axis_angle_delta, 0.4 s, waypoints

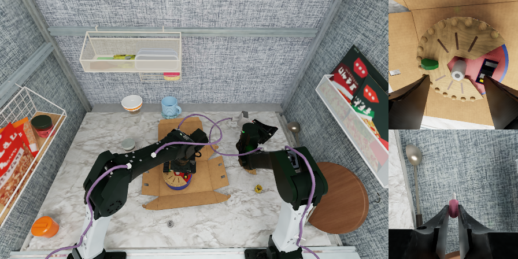R 463 -381 178, 71 -71 -3, -16 -20 97, 13. L 315 39 77, 33 19 -92, 4 -98 -19, 76. Camera -76 -17 806, 65 -2 -76, -2 -100 1

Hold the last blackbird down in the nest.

right position: 0.0 0.0 0.1; rotation: -0.08 0.35 0.94 0.3; gripper: 0.0
left position: 0.1 0.1 -0.7; rotation: 0.61 -0.09 -0.79 0.6; gripper: 7.7
